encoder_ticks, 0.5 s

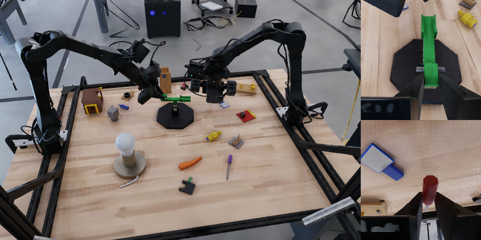R joints -19 108 67 -45 30 -95, 200 -176 52, 49 -12 -86, 28 96 3, 13. L joints 29 99 62 -16 26 29, 136 51 111, -12 -69 -72, -99 17 0, 16. Camera -659 95 726, 72 -11 -69, -15 -99 0
1829,3279,2811,1531,2386,969,13,2374,3169,2753,1871,2342,2377,16

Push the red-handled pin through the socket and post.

1887,3215,2751,1536,2393,1024,0,2374,3169,2753,1871,2342,2377,0
